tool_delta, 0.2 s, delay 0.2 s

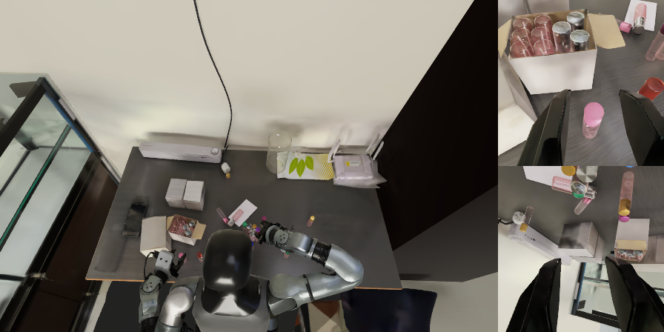R 43 902 344, -48 72 50, -54 21 -82, 31. L -248 999 282, 35 45 82, 92 0 -39, 37. Camera 1103, 1 83 56, 100 -1 0

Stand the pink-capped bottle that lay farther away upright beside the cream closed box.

R500500500500500500501 L510508517492507502501
